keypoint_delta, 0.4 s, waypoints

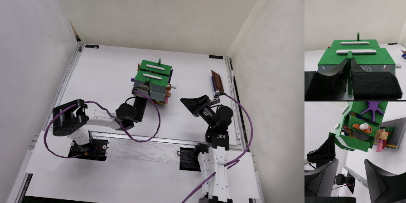R 173 678 360, -53 10 84, 42 90 16, 56. L -11 644 445, 25 -28 93, 97 1 -26, 8. Camera 922, 2 88 47, 100 -2 0

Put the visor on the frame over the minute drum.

R500500500502504501498496499 L502499516493502502508502498
